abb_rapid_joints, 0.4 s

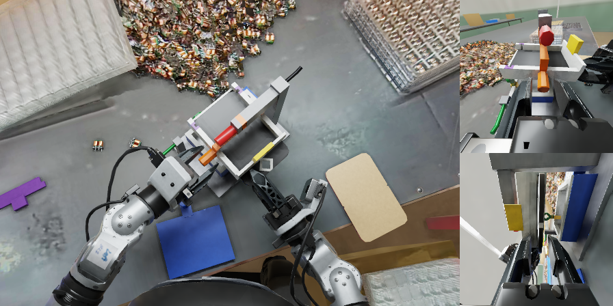R joints 6 -13 14 -3 93 25 25, 252 -37 91, 78 62 10, 8 6 -100, 25. L joints -2 37 -16 -30 -19 22 -16, 278 46 104, 69 -68 -26, -72 -69 -10, 34. Camera 107 3 718, 28 0 -96, 2 -100 0
T_ROB_R: MoveAbsJ [6.3,-13.5,14.2,-3.0,93.3,25.0,24.7], vmax, fine, tool0;
T_ROB_R: g_MoveTo 24.8;
T_ROB_L: MoveAbsJ [-2.5,37.5,-16.1,-29.9,-19.0,22.3,-15.6], vmax, fine, tool0;
T_ROB_L: g_MoveTo 33.7;

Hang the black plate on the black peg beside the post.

T_ROB_R: MoveAbsJ [6.3,-13.4,14.2,-2.9,93.3,25.0,25.0], vmax, fine, tool0;
T_ROB_R: g_MoveTo 0.0;
T_ROB_L: MoveAbsJ [-2.5,37.5,-16.1,-30.1,-19.0,22.3,-15.6], vmax, fine, tool0;
T_ROB_L: g_MoveTo 0.0;
